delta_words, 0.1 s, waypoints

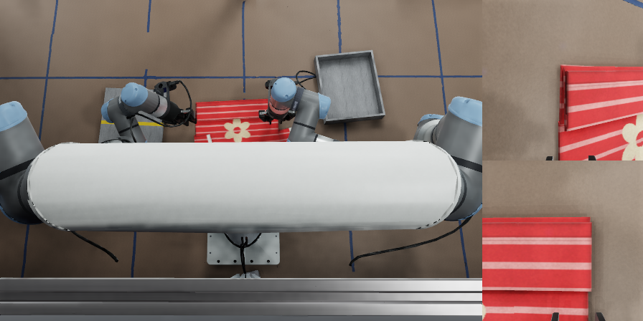R 117 1568 554, 0 100 -1, 100 0 4, 38. L -211 1550 546, 51 86 0, 86 -51 4, 37. Camera 1602, -1 97 24, 100 1 0

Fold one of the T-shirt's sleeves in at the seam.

R right 19 up 41 near 17 tipaway 0 close 1 L left 18 up 67 tipleft 1
